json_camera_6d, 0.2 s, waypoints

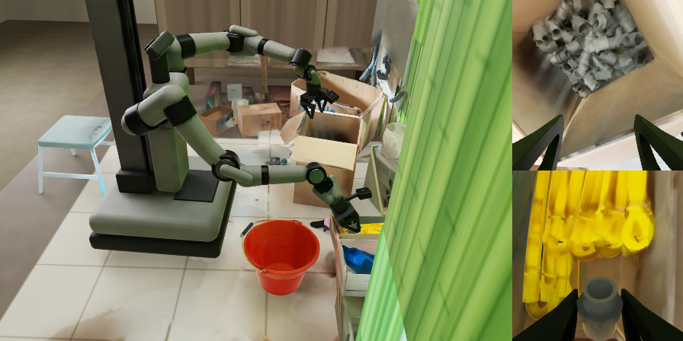R 335 190 1416, 59 72 36, 10 38 -92, 35. L 243 -233 1696, 17 81 56, -73 48 -48, 59. Camera 1165, 0 -83 -56
{"right": {"position": [0.335, 0.190, 1.416], "rotation": [0.798, -0.582, -0.155, 0.100, 0.382, -0.919], "gripper": 0.035}, "left": {"position": [0.243, -0.233, 1.696], "rotation": [0.657, 0.325, -0.680, -0.733, 0.485, -0.477], "gripper": 0.059}}

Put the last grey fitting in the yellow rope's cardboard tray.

{"right": {"position": [0.335, 0.198, 1.424], "rotation": [0.799, -0.580, -0.159, 0.104, 0.393, -0.913], "gripper": 0.000}, "left": {"position": [0.243, -0.233, 1.695], "rotation": [0.657, 0.326, -0.680, -0.733, 0.484, -0.477], "gripper": 0.059}}
